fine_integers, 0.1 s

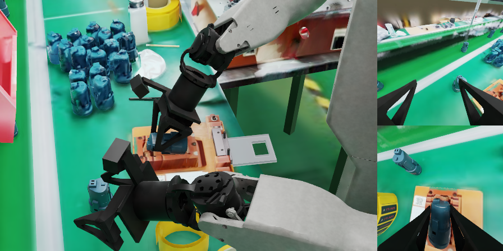R 439 7 62, 38 44 -81, 51 -83 -21, 39. L 447 238 143, 93 -1 -37, -1 -100 0, 89. Camera 149 657 755, 24 -69 -68, -94 -33 0
43855,653,6169,-26178,-6527,-7075,3935,44711,23842,14256,25920,-114,17677,8929

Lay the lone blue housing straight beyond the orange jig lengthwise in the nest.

44089,738,5869,-26248,-6526,-7005,3508,44656,23714,14056,25923,-114,17673,8929
